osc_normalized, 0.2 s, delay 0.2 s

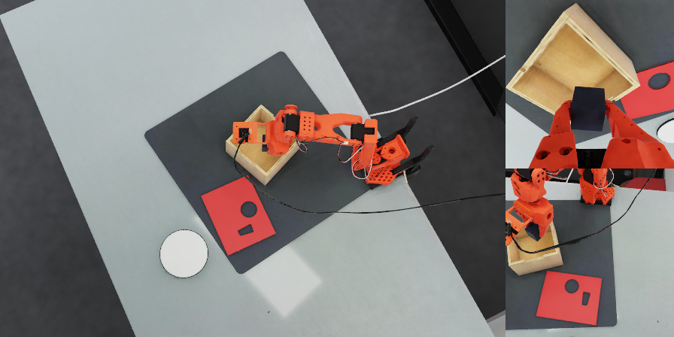R 202 -119 117, 20 -11 -97, 40 92 -2, 29. Camera 414 256 1466, -11 -24 -96, -91 42 0

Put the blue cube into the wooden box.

[-0.008, -0.002, -0.002, 0.013, 0.017, -0.026, 1.00]
